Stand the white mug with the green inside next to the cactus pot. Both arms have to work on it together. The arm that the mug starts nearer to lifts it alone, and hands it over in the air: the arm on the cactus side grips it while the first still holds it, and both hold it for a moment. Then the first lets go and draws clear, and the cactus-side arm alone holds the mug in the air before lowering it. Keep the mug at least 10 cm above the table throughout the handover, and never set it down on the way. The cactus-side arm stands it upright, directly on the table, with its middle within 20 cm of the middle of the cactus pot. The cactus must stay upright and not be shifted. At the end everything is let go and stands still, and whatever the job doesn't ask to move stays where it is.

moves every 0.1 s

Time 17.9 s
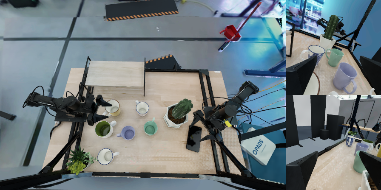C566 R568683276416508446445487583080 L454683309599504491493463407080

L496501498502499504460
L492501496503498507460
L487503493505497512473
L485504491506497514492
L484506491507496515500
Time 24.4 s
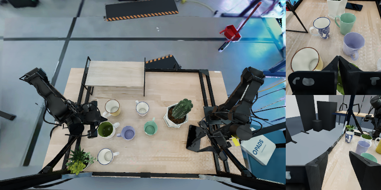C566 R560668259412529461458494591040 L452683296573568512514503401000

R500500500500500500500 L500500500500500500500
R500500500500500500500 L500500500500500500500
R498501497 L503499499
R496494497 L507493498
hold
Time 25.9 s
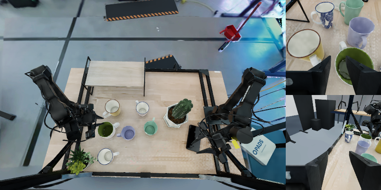C566 R559667258412530463459495591040 L441697298571568517520503402027

L497515501
L501512501
L503513501
L503514502
L502511501
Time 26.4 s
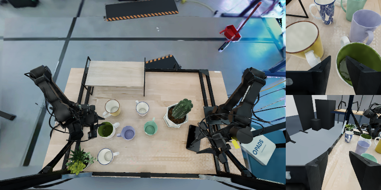C566 R559667258412530463459495591040 L442704298572568517521503402027

L501509500
L501508500
L501506500
L501505501
L501505501
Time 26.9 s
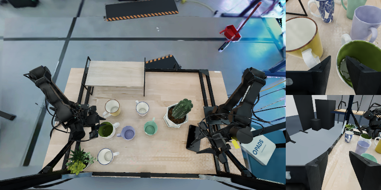C566 R559667258412530463459495591040 L442707299572568517521503402027

L501506501
L501505500
L500503500
hold
hold
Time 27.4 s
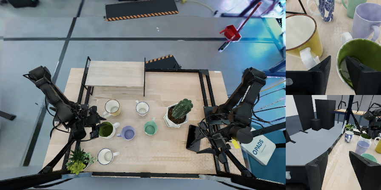C566 R559667258412530463459495591040 L443709299571568517521503402027

hold
hold
L500500500500500501473
L500500500500500501473
L500500500500500500485
L500500500500500500493
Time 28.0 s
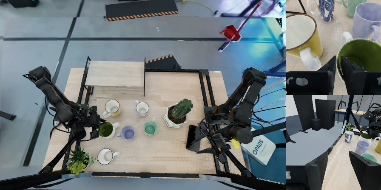C566 R559667258412530463459495591040 L443709299571568517521503402008

L500500500500500500493
L500500500500500500493
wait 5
R496497497500501498500 L500487500
R491494495500503497500 L500474500
R487491494501504496500 L502463498
R486491494501504495500 L503462499
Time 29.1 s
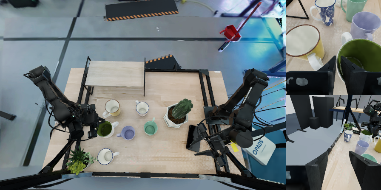C566 R555664256412534466462495593040 L443699299570569517520504402008

R486491494501504495500 L503463499
R485492495500503496500 L507463499499501499493
R484492496500503496500 L510463497499502499493
R484493496501504495500 L511464497500503499493
R484494497501504495500 L516467496500504499493
